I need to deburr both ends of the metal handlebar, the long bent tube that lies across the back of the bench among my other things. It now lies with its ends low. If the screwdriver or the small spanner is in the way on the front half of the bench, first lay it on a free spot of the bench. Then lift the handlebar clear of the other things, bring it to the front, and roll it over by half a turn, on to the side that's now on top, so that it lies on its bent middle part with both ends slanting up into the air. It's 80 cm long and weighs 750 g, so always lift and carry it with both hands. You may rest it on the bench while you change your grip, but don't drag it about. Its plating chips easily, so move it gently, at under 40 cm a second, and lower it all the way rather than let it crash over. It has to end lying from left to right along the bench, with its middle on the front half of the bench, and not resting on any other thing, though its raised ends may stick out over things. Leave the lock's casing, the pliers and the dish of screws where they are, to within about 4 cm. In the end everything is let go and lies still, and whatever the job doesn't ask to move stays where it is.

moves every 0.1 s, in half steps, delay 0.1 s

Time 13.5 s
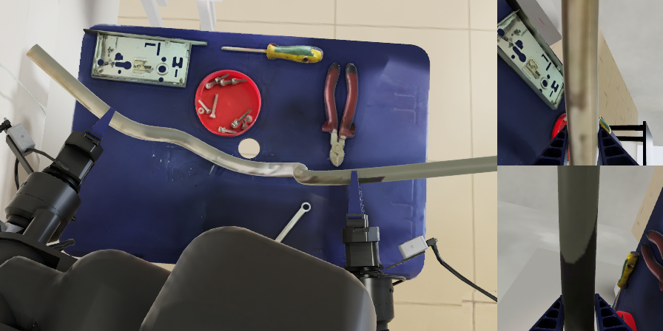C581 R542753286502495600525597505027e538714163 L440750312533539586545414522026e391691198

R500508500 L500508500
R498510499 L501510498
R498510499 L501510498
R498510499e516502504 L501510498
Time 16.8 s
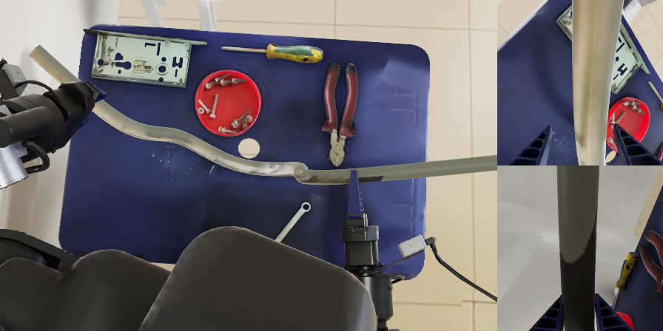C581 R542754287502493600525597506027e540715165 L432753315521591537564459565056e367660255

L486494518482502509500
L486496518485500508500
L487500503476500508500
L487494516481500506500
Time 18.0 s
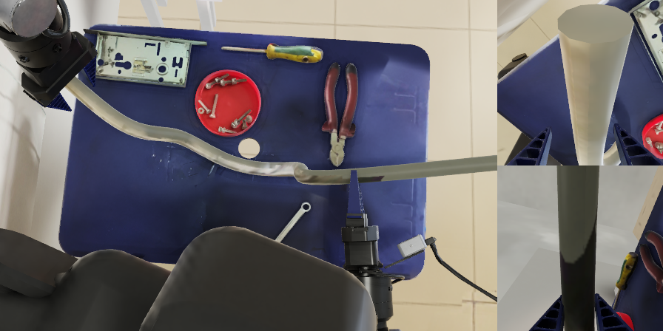C581 R542754287502493600525597506027e540715165 L427752317502597476560518578056e386672285

L500496500467488512500
L502496501469488513500
L499496502469486516500e573500551
L499496502469486518500e581490552
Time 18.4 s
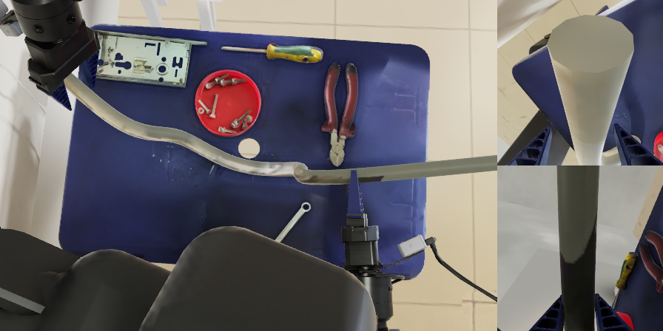C581 R542754287502493600525597506027e540715165 L427751317497590456552539576056e397676293

L494496504483492512500
L499498502495496504500
hold
hold
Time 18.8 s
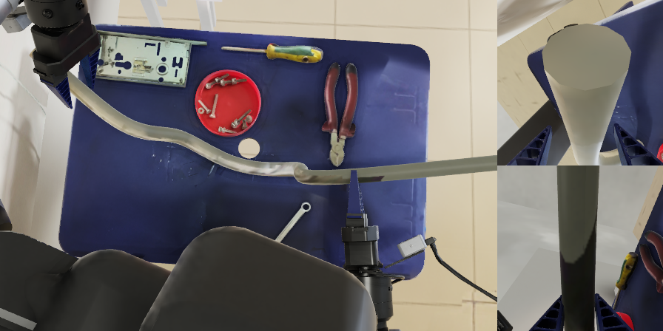C581 R542754287502493600525597506027e540715165 L426751317494584446545550574056e406675299

hold
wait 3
L501502503500500500460
L503506504500498500460
L502506501500500500460
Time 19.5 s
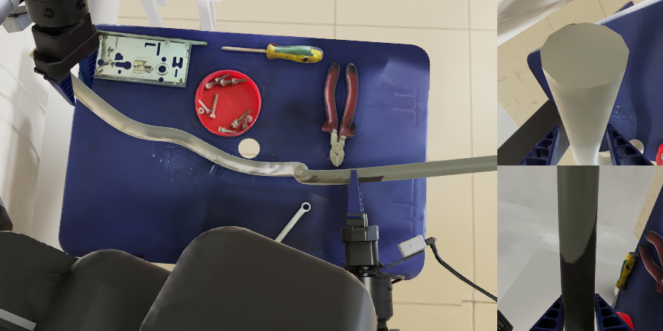C581 R542754287502493600525597506027e540715165 L427751317494584446545550574034e406676299

L500502500500500500475
L500502500500500500475
L500502500500500500475
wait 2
R500500500502500501530
R500500500502500501530
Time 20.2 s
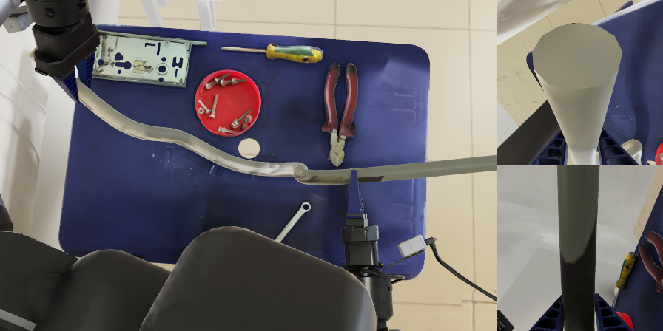C581 R542755287501493600525597506029e540715165 L427752317494584446545550574026e407676299

R501498503500500500524
R500492504502500501506
R499494502
hold
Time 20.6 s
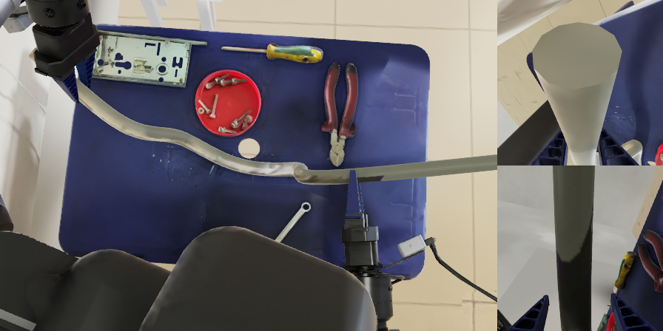C581 R542755287501494600525597506055e540715165 L427752317494584446545551574026e407676299

hold
R504500500485502499500
R509500500467504499500
R509494500462504499500
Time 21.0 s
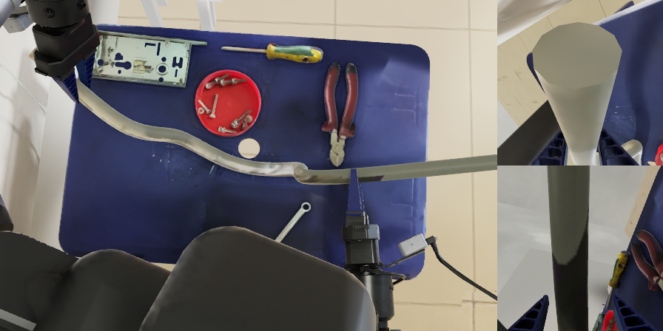C581 R543756287503502600525597497055e541714162 L427752317494584446545551574026e407676299

R506490501462502499500
R507492499462502499500
R507490499464502500500
R511490501463500502500
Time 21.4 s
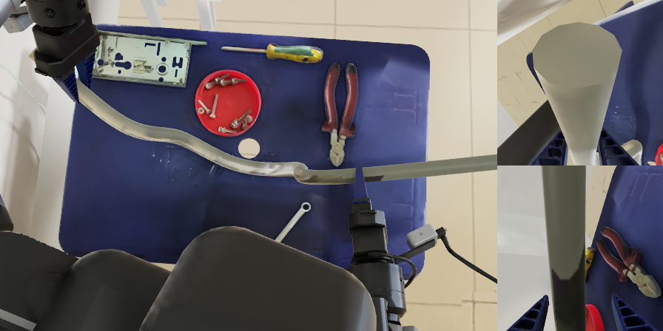C581 R546757286506535594525590465055e549709158 L427752317494584446545551574026e407676299

R516488504463500502500
R518486505465500502500
R516486504464500504500
R522486505462502503500e552516569
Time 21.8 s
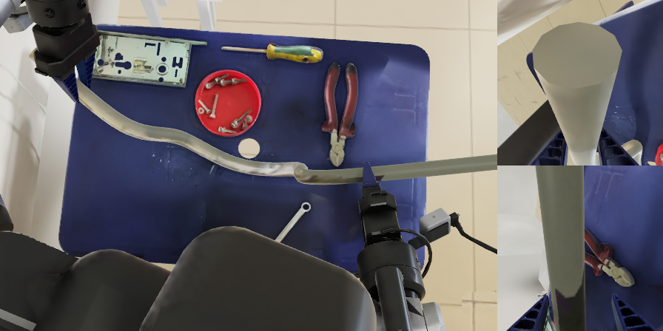C581 R549756286504560580521577440055e562710166 L427752317494584446545551574026e407676299

R524486506465502502500e544518581
R520488506465502502500
R519492503464502504500
R518490505469502504500
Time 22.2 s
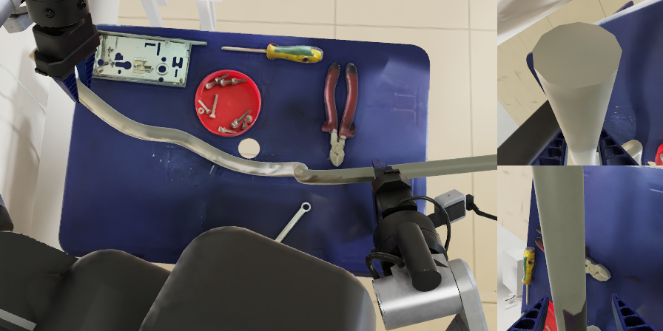C581 R552755285503578562518561423055e570712180 L427752317494584446545551574026e407676299

R521492504472504502500
R516494504476504503500
R513496502470504505500
R513498500464504504500
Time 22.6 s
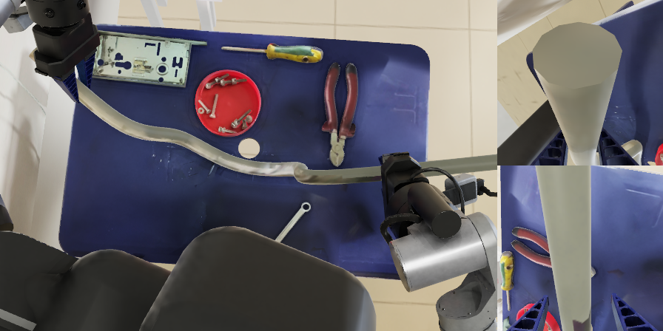C581 R554755285501591541514541410055e576711199 L427752317494584446545551574026e407676299

R510496503463506506500
R506498501463508506500e524462589
R504498500463508506500e526454585
R508500497461508502500
